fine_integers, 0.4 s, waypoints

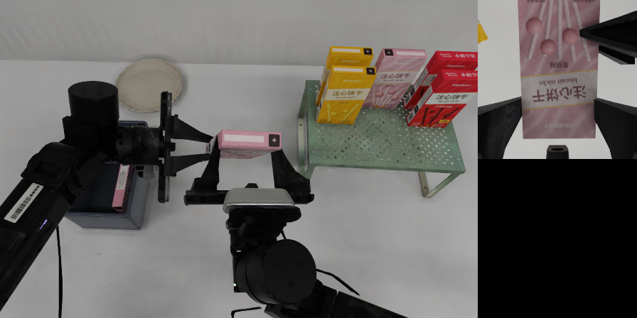R 312 -4 372, 98 9 16, -12 97 22, 76. L 337 46 316, 12 -97 -21, -91 -2 -41, 17. Camera 62 -6 784, 48 3 -88, 4 -100 -1
31201,-411,37188,964,14154,2642,7597,33700,4628,31557,12143,-16602,14488,1661

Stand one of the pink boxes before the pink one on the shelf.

31200,-410,37187,992,14132,2664,6892,33701,4629,31557,12168,-16607,14472,1289
